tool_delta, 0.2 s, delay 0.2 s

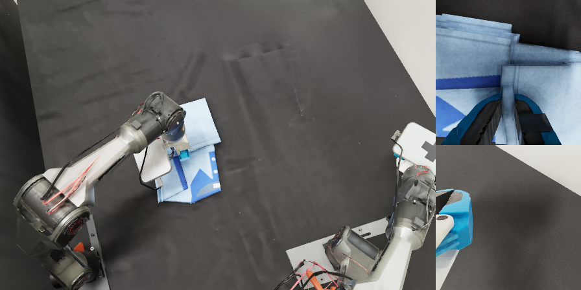R 475 864 286, 46 70 54, 78 -4 -62, 0. L -103 920 305, 2 100 4, -29 -3 96, 11. Camera 952, -1 94 33, 100 1 0

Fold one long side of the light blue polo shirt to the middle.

R500500500 L476486436479477522493
